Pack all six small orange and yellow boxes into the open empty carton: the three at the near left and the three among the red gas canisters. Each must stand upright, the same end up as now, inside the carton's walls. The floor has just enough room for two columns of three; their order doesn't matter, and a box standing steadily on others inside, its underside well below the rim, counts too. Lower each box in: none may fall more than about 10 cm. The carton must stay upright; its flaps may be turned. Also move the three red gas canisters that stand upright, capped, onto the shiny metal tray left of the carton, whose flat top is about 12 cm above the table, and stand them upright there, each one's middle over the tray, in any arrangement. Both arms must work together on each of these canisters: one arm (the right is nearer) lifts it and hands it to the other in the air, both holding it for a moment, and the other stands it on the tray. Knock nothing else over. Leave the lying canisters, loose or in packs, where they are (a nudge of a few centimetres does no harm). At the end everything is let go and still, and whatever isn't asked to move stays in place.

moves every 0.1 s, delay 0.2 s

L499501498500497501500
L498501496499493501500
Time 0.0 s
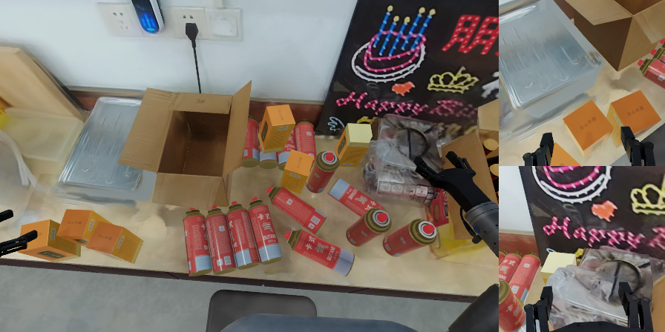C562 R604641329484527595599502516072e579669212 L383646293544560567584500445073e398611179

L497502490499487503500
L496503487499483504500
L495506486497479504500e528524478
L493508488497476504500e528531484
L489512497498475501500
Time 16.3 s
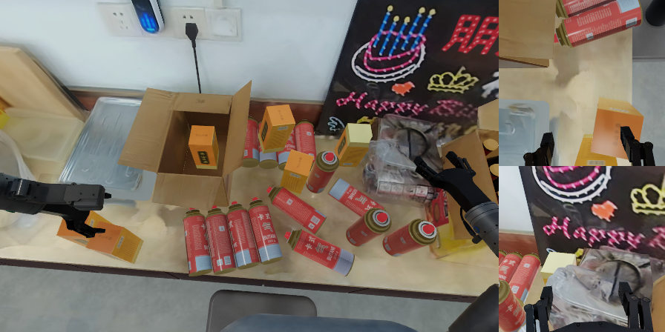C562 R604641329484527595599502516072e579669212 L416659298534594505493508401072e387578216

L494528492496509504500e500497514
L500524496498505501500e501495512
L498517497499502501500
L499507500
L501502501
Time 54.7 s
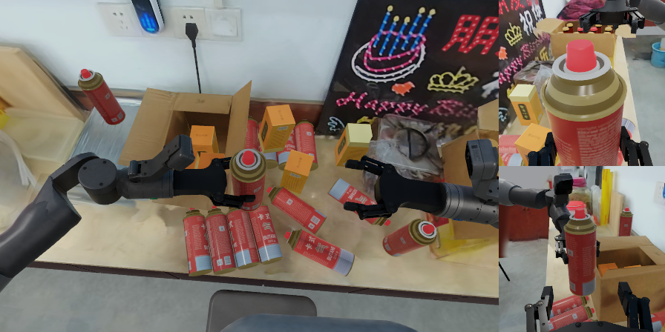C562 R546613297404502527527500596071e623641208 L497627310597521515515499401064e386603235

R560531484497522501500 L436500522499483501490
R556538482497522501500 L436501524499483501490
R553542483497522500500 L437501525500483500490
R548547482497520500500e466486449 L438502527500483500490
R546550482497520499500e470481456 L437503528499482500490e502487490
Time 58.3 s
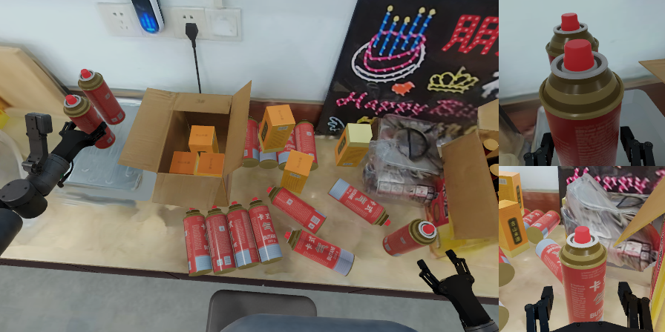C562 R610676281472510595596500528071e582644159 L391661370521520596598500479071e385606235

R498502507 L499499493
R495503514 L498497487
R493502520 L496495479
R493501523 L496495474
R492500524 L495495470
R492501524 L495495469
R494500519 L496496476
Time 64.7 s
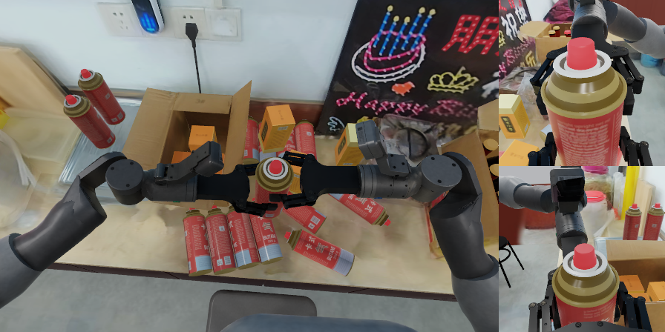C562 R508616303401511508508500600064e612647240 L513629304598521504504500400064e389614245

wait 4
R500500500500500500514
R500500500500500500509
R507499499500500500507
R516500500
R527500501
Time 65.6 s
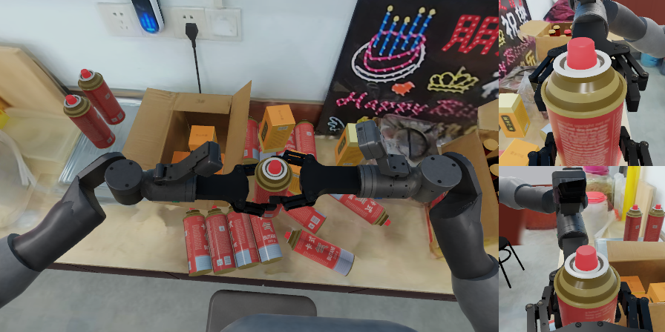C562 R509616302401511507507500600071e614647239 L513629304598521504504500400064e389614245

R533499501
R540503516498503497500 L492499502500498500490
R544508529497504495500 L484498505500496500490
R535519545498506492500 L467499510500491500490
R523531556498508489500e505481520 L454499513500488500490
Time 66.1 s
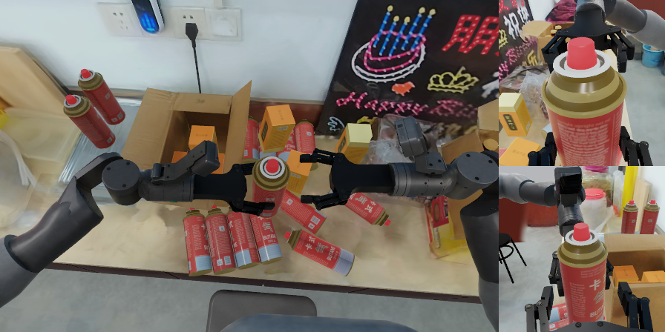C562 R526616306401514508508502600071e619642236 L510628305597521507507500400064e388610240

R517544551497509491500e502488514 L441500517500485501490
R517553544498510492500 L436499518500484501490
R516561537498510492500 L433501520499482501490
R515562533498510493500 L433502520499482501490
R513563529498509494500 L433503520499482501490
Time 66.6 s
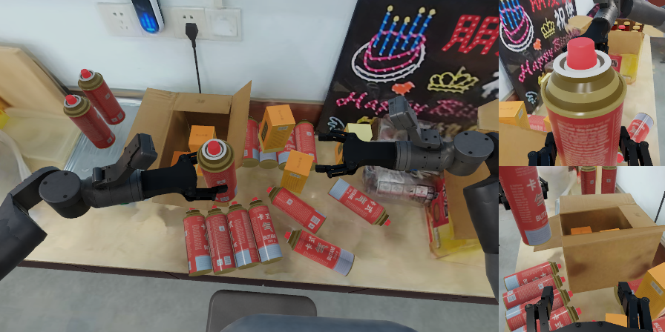C562 R537637330407529523524501597071e620638241 L481626315592520532533500406064e384594223

R510561526498508495500 L432503520499482500490
R502552518498506496500 L432504520499481500490e507475485
R496545512498504497500 L432505520499481501490e507479489
R494533506 L433507520499481502490
R495523503 L433507521500480501490
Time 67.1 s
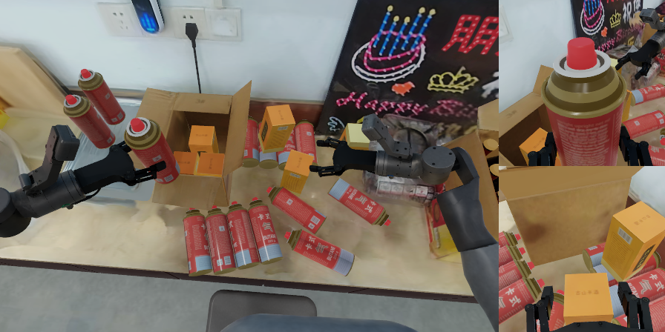C562 R540663341413536533535499594071e616642242 L447627326577520560562499421064e386581212

R498513501 L433508521500480500490
R500507500 L433509521499480500490
R501505500 L433510521500480500490
R501505500 L434510520500480500490
R501505500 L440517518499481500490
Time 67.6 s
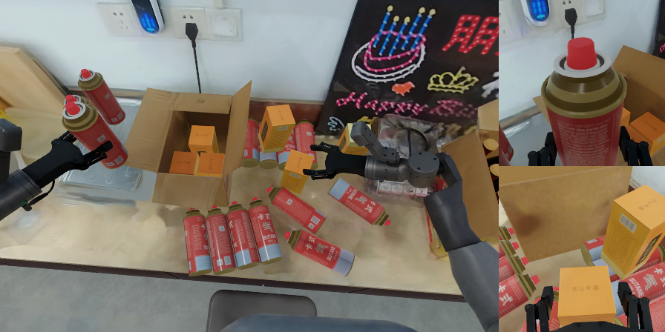C562 R538668342413537533536500593071e614644243 L413630339550520584586500449064e387579211

R501505500 L446523517499482500490
R501504500 L463535512500487500490
R500502500 L477544507500491500490
L490549502499494500490
L495546500499496500490
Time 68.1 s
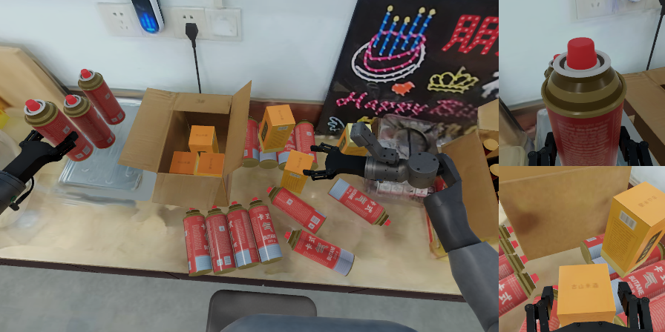C562 R538669342413537533536500593071e614644242 L389643347525520595597500474064e385585216

L498536499
L498527499
L498517500
L499513500
L499506500500499501514
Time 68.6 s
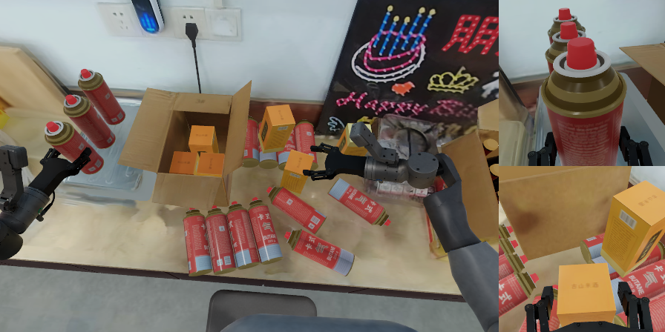C562 R538669342413537533536500593071e614644242 L388660347522521595597499478064e384592222

Re504496501 L499502499500499501509
Re504496501 L500500499500500500507
R502499501 L500502498
L499502498
L499502498
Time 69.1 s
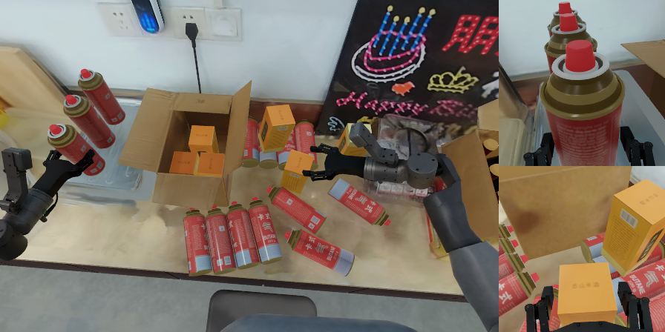C562 R538670342414538533536500593071e615644243 L388660348521520596598500478071e384594223

L499502499
L500502499
hold
hold
hold
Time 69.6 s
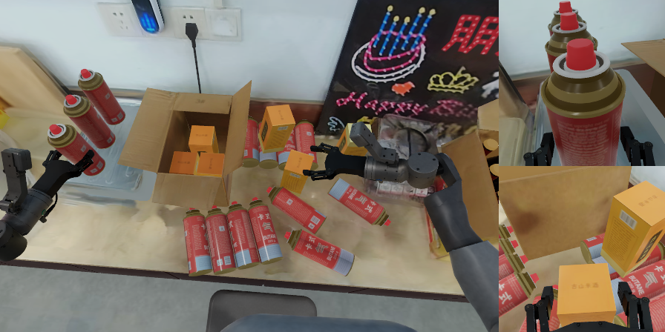C562 R538669342413537533536500593071e614644243 L388661347521520596598500478071e384593223

hold
R498505501 L499499493
R496511501 L497497487
R494514501 L496496479
R493515501 L496495475
R493516501 L493492465
R493516501 L492487457
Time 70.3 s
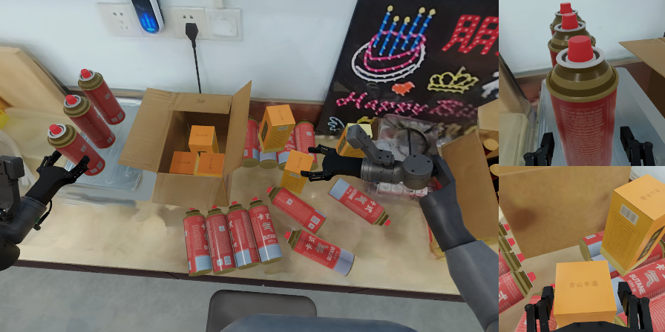C562 R537673343414537534536500593071e613645244 L386659340521520596598500478071e385587219

R494515501 L491477457
R495512500 L493470460
R497507500500500500460 L494469469
R499502499500500500460 L495473476
R500501499499500500460 L497481485
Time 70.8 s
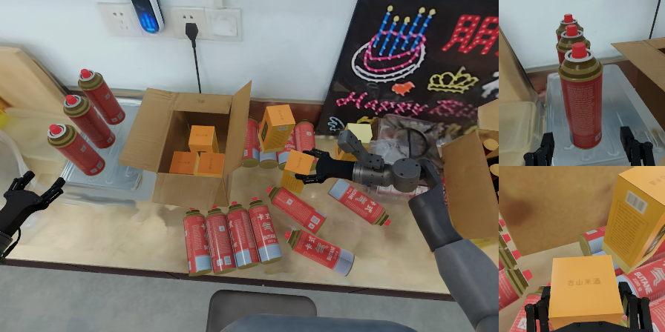C562 R535679344413537534536500593066e611646245 L382647320521521595598500478071e390573210

R499502499499500500460 L498487490
R499502499500500500460 L500494496
R499502499500500500460 L500497499
R499502499
hold
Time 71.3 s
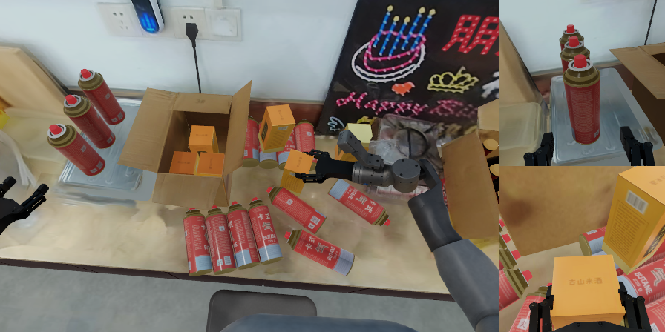C562 R535679344413537534536500593062e611646245 L381642315521521595598500478071e393567205

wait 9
R500493499
R500485499
R501465499
R500446501
R500431503503499501490
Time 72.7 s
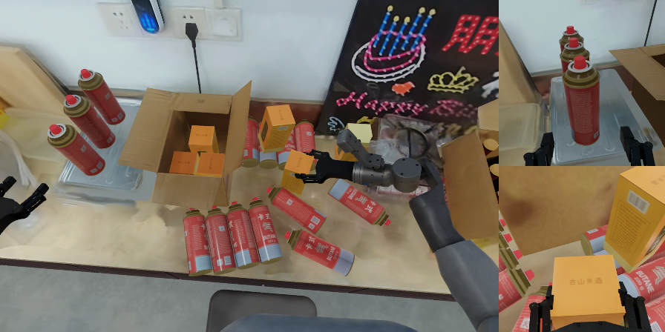C562 R535675343414539533537502593062e612644245 L381642315521520596598500478071e393567205

R500427502
R497424502502498501490
R495425501502496501490e499482521
R489425500501491501490e494475532
R483426499499488501490
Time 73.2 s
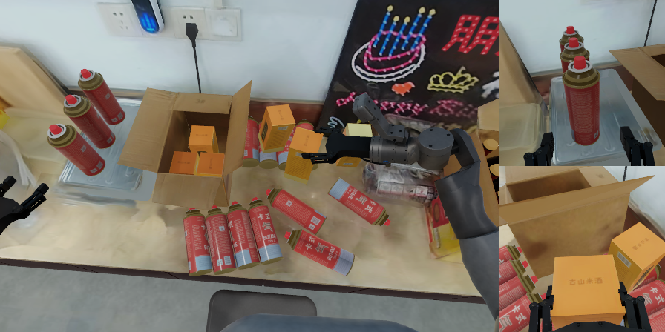C562 R534644343413540530534503594062e614635251 L381642315521520596598500478071e393567205

R476431499497483500490
R472436498496479499490
R463441498497481499490
R459444498498484499490
R451461495502492499490e481438518
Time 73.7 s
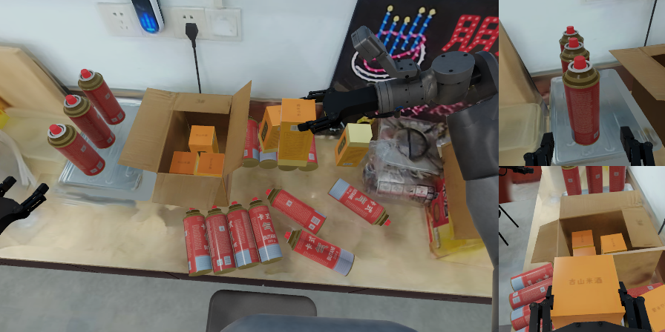C562 R520613341408540499504512599062e607616270 L381642315521520596598500478071e393567205

R446473497506500499490e482472511
R438487489508504503490
R435496487509508505490
R438509488506506504490
R439516491504503503490
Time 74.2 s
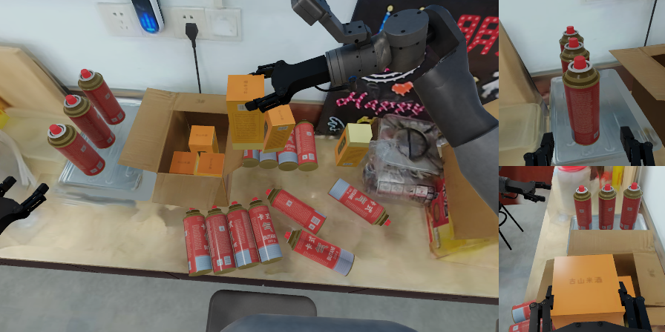C562 R491604341408539506507503600062e598601278 L381642315521520596598500478071e393567205

R445523497
R450525498e461520508
R460523502e465517505
R467515501
R478508502
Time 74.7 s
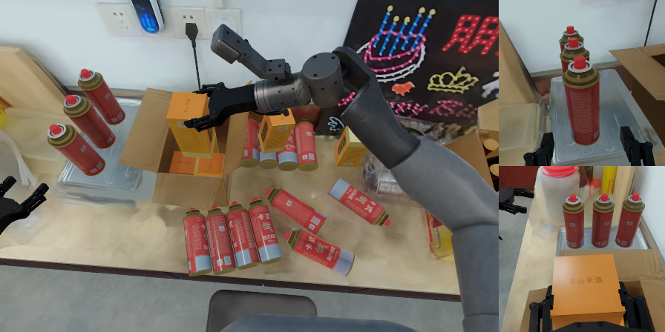C562 R465617340408537509510500600062e585610282 L381642315521520596598500478071e393567205

R485506501
R493500501
R498496500
R500495500
R500495500
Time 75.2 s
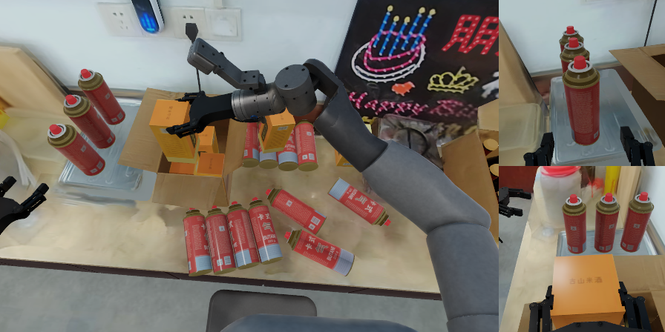C562 R458621341408537509510500599062e578612283 L381642315521520596598500478071e393567205

R500495500
R500495500
R500496500
R500497500
R500498499
hold
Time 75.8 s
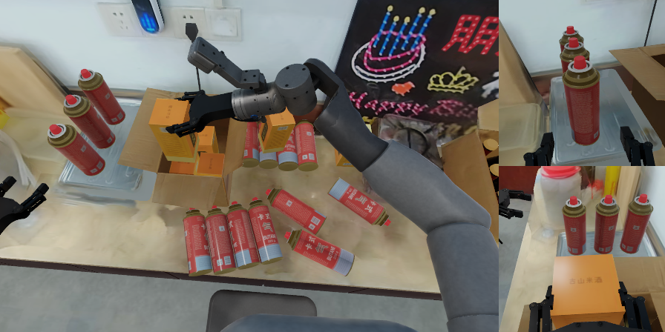C562 R458621341407536509510500600062e578612283 L381642315521520596598500478071e393567205

hold
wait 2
R496507499
R493513497
R489524494
R488531494
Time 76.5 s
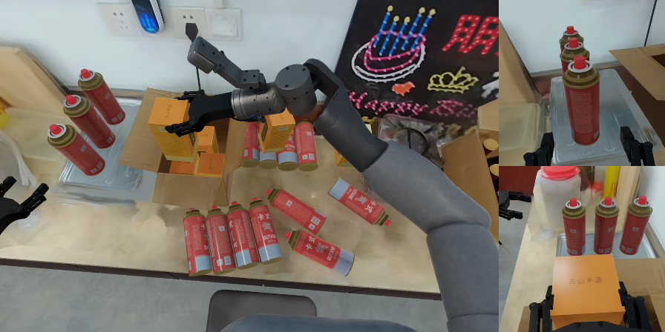C562 R457622341407536510510499599062e577614282 L381642315521520596598500478071e393567205

R491534494
R495535496
R497530497
R498524497
R499517498
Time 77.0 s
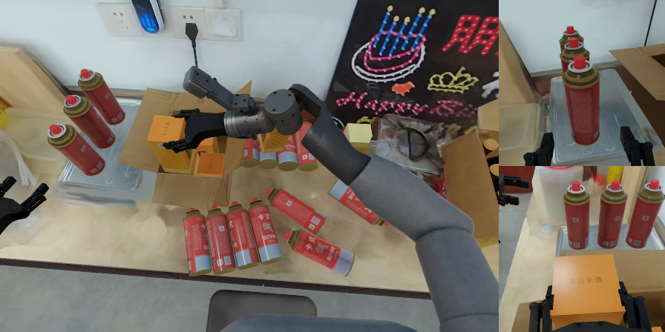C562 R454636339407536510510499599062e576619281 L381642315521520596598500478071e393567205

R499515499
R499508499500499499514
R499504499500499499510
R499501499500500500508
R500503499
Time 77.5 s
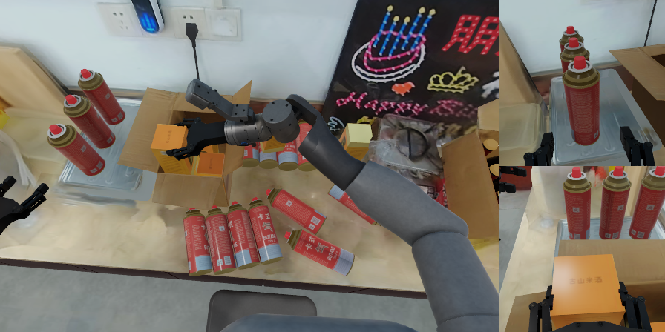C562 R453640339407536509509499600070e575621280 L381642315521520596598500478071e393567205

R500505498
R501506499
R501506499
R501504500
R500503500
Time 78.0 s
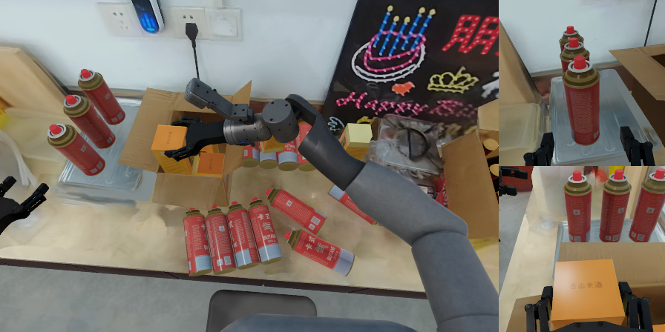C562 R453640339407535509510500600071e575621280 L381642315521520596598500478071e393567205

R500503500
hold
hold
hold
hold
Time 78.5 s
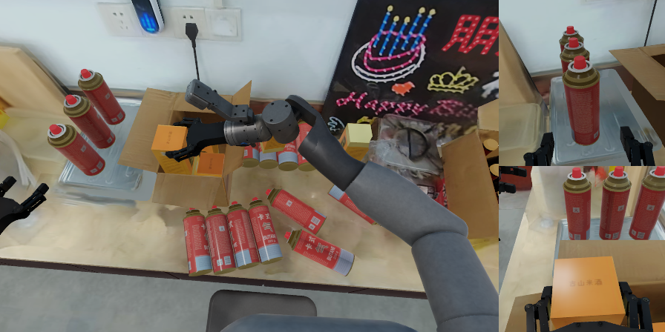C562 R453640339407536509510500600071e576621280 L381642315521520596598500478071e393567205

R503494499
R506487499
R508479500
R509476501
R513470501
R517464501
R532469511500511502500
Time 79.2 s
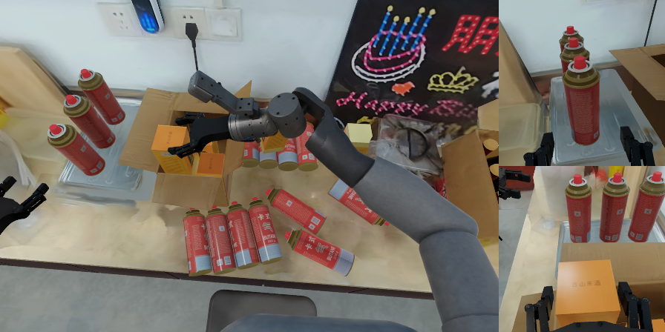C562 R458633338407537509510501600071e581620280 L381642315521520596598500478071e393567205

R546478521500521504500
R554491523499525505500
R554496523498526505500
R553504522498526504500
R551509521498527504500e512540470
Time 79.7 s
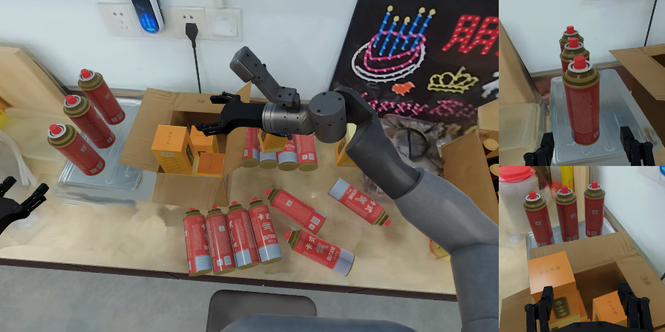C562 R480624349415532541544503590071e594626272 L381642315521520596598500478071e393567205

R549517519497527504500e503543469
R547521518497527504500
R545527517497527503500
R543531515497526503500
R540534515497525503500
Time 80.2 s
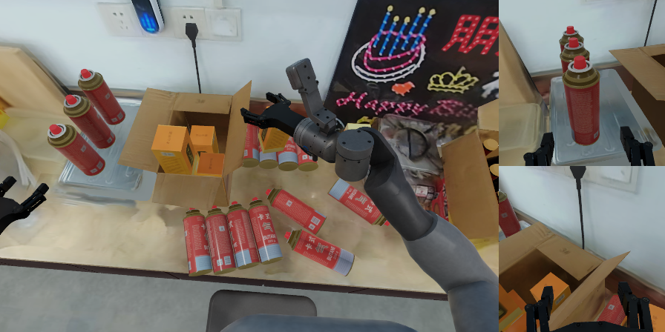C562 R507633360445530578583508556071e597644259 L381642315521520596598500478071e393567205

R537535516497524502500e479526479
R522534515497517502500e479520485
R509534514498510502500
R504525511499505501500
R500518506499502500500
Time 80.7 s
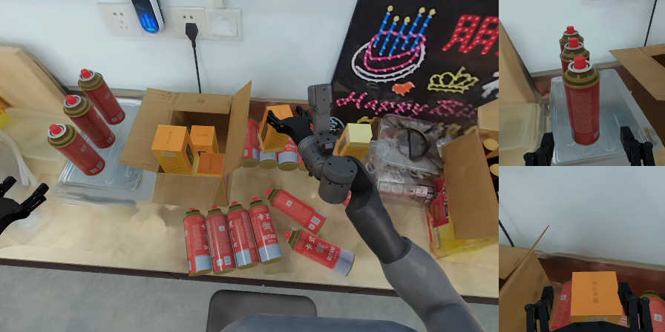C562 R522649368474531591596513523071e591654250 L381642315521520596598500478071e393567205

R499507503
R499503501
hold
hold
hold
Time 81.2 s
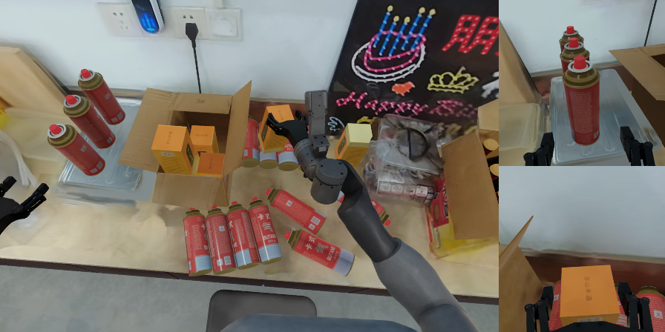C562 R522654370476532591597513521071e589655250 L381642315521520596598500478071e393567205

hold
R499504503
R498510505
R498513506
R498513506
R498513507
R497515506
R498514505
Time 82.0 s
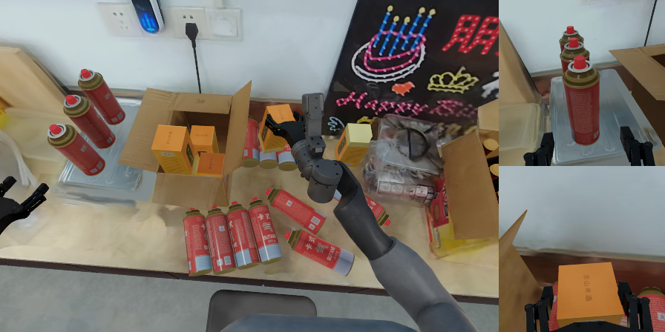C562 R521659373476532592597513521071e588655251 L381642315521520596598500478071e393567205

R499509505
R500504503499500500460
R500500501499500500460
R501498500500500500460
R501499500500500500460
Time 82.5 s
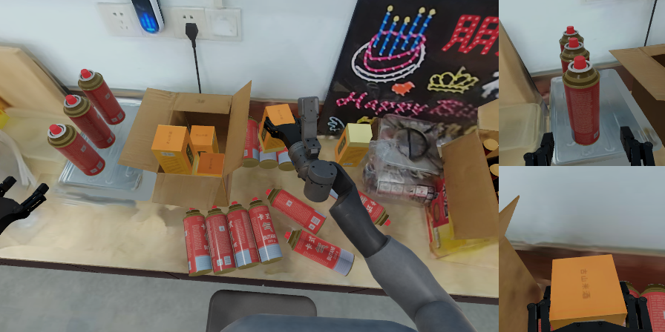C562 R520664374475533591597513521065e587655251 L381642315521520596598500478071e393567205

R501499500500500500460
R501499500500500500460
hold
R501490501
R501481501
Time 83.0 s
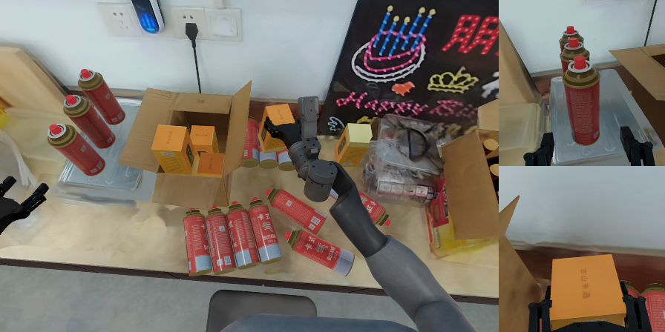C562 R521664374475533591597513522064e587655252 L381642315521520596598500478071e393567205

R501459502
R501442503
R499428503503499501490
R498424501503498501490e486489519
R495421498504492498490e494482523
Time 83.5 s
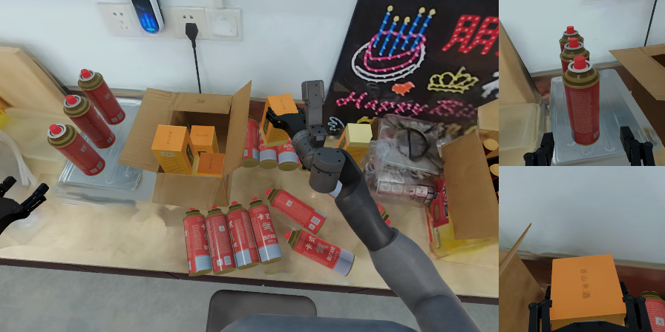C562 R521647374475536590597512522064e587651257 L381642315521520596598500478071e393567205

R492423494504486495490
R492428492506480492490
R490433490506476491490
R485447488505475492490
R479456487504475494490
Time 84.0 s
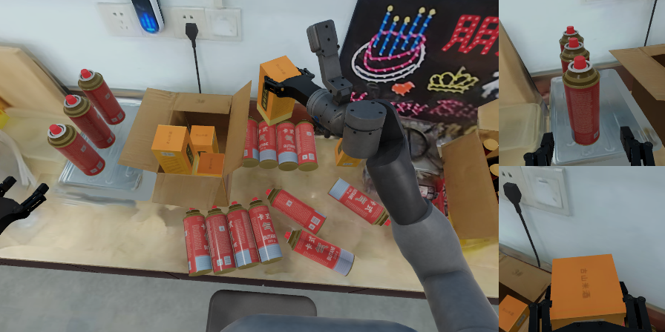C562 R515614369452536580586501552064e591636268 L381642315521520596598500478071e393567205

R469474486502474497490e520446514
R463483486501474501490e508455512
R455501487499476502490
R449510490499479502490
R446523494499487501490
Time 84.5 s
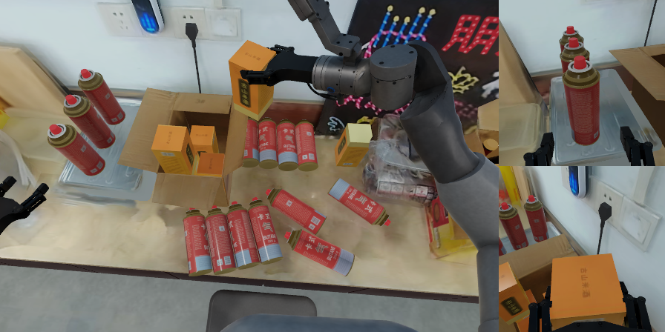C562 R496604361420536548551499586064e598615276 L381642315521520596598500478071e393567205

R450530501500496501490
R459530501e468516505
R466526500
R477514502
R484509501
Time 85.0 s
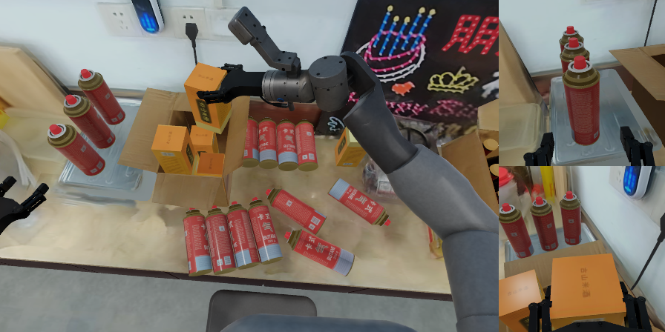C562 R473618360415535538541500591064e585616280 L381642315521520596598500478071e393567205

R493503502
R497500500
R499497500
R499497500
R499496500
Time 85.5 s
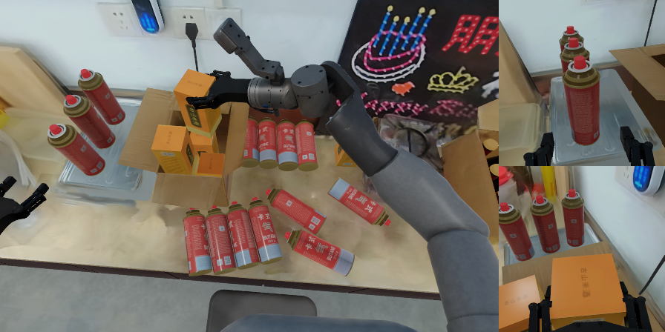C562 R469621360414535538541500591064e581618281 L381642315521520596598500478071e393567205

R499497500
R499497500
R499497500
R499498500
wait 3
R498507502
R496514503
R495527502
R493534502498500500490
R495537501
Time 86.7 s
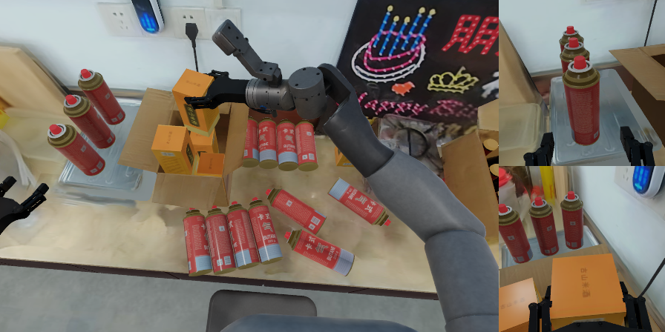C562 R468624362414534539541499591064e580619280 L381642315521520596598500478071e393567205

R498537500
R500531499
R500526499
R499519499
R500516498
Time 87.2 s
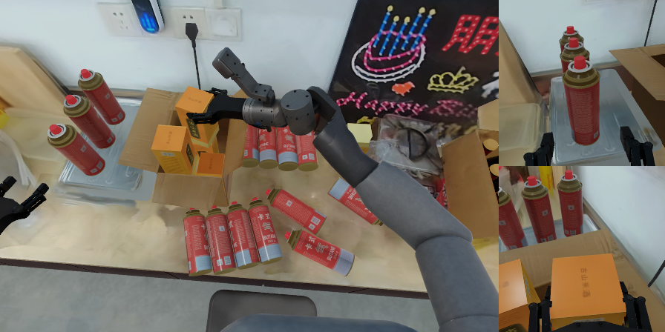C562 R466638362414534538541500591064e578624279 L381642315521520596598500478071e393567205

R500509498500500500514
R500505499500500500509
R500503499500500500507
R501504499
R501505499
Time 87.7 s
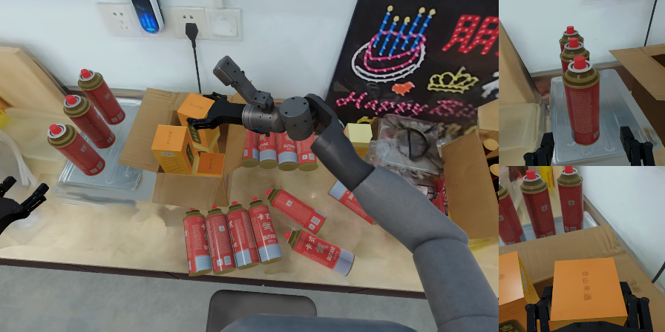C562 R466640362414533539541500591071e578626278 L381642315521520596598500478071e393567205

R502505500
R502505500
R501504500
R501503500
R501502500
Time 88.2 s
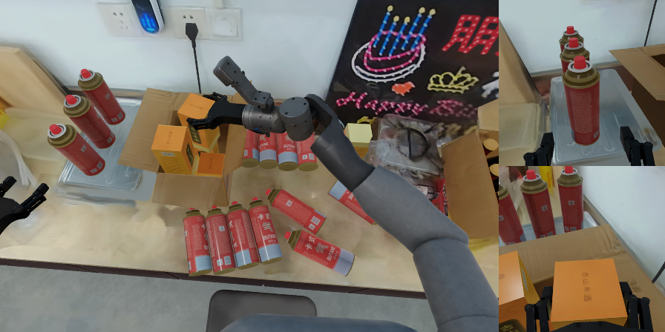C562 R466641362414533538541500591071e578626278 L381642315521520596598500478071e393567205

hold
hold
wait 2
R502494499
R505488498
R507479497
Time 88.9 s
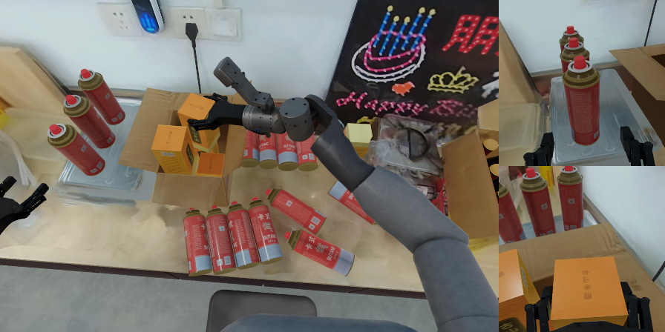C562 R467641362414534538541501591071e579626278 L381642315521520596598500478071e393567205

R508476498
R511469497
R514464495
R532468498498507498500
R549477500495513495500
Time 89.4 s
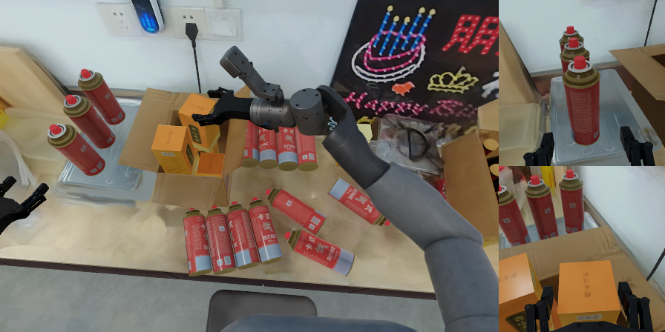C562 R472630359414535538541501591071e585624277 L381642315521520596598500478071e393567205

R559485501493515493500
R561491501492517493500
R563494502493518493500e517512488
R563497502493517493500
R562502504492518494500
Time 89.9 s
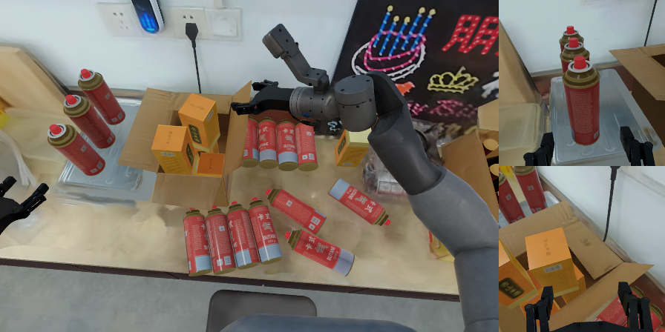C562 R502626360434552554566506575071e598624273 L381642315521520596598500478071e393567205

R561507505492518495500
R563514508493518493500
R562518508494518493500
R558523508494517494500
R556527509493517495500e521491488
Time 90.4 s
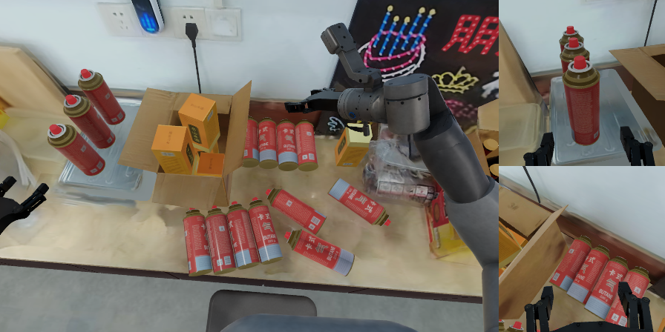C562 R535632362460567563588508547071e608623267 L381642315521520596598500478071e393567205

R556531510493518496500e520488489
R558532512494518495500
R554534510493517496500
R553536509493516496500
R548537509494515496500e506494497
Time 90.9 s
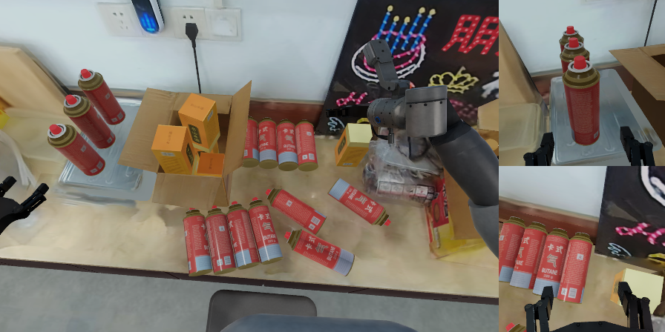C562 R563648366486577562598505517071e616620262 L381642315521520596598500478071e393567205

R543537509494515496500e504493500
R529532509496510497500
R515530508497507498500
R503525505498504499500
R499517503
